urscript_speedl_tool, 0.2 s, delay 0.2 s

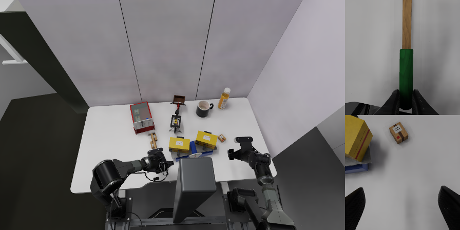R 342 894 355, -5 86 51, 100 1 7, 82. L -67 1004 299, -4 99 14, 96 0 28, 13. Camera 1072, 0 84 55, 100 0 0

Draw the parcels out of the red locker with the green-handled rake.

speedl(in_tool([0.000, 0.000, 0.000, 0.00, 0.00, 0.00]), a=5) # right
rq_move(44) # right
speedl(in_tool([0.020, -0.005, -0.007, 0.00, 0.00, 0.00]), a=5) # left
rq_move(255) # left
